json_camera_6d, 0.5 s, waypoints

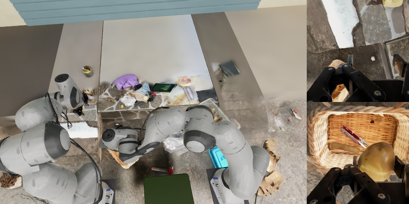R -217 315 1201, 1 45 89, 70 64 -33, 60. L -450 52 1204, 2 50 86, 23 -84 49, 70. Camera 1378, -2 -50 -87
{"right": {"position": [-0.217, 0.315, 1.201], "rotation": [0.719, -0.626, 0.302, 0.695, 0.639, -0.329], "gripper": 0.060}, "left": {"position": [-0.450, 0.052, 1.204], "rotation": [-0.973, -0.189, 0.129, 0.228, -0.843, 0.487], "gripper": 0.070}}

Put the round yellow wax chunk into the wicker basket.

{"right": {"position": [-0.217, 0.367, 1.292], "rotation": [0.718, -0.625, 0.308, 0.696, 0.640, -0.325], "gripper": 0.019}, "left": {"position": [-0.450, 0.052, 1.204], "rotation": [-0.973, -0.189, 0.128, 0.228, -0.843, 0.487], "gripper": 0.070}}
